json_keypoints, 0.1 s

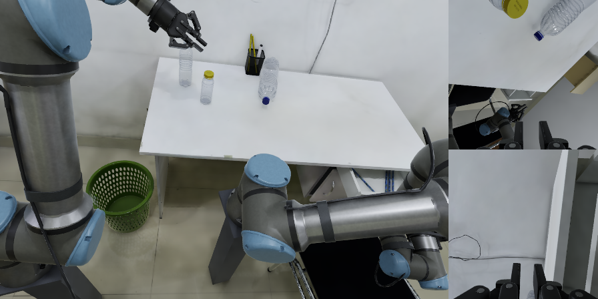R -62 -892 758, 92 -36 17, 14 -10 -98, 16. L 455 -229 1023, -35 -77 -53, 52 -63 57, 18. Camera -332 0 1478, 58 -29 -76, -28 -95 15
{"right": {"points": [-172.6, -848.8, 737.3, -65.0, -890.3, 775.2, -59.9, -893.7, 740.0]}, "left": {"points": [497.3, -136.4, 1086.4, 464.9, -240.9, 1033.5, 444.9, -216.5, 1011.6]}}

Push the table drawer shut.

{"right": {"points": [-191.8, -828.7, 707.9, -94.5, -877.1, 761.9, -83.1, -878.9, 727.8]}, "left": {"points": [497.3, -136.4, 1086.0, 464.7, -240.7, 1033.1, 445.1, -216.8, 1011.5]}}
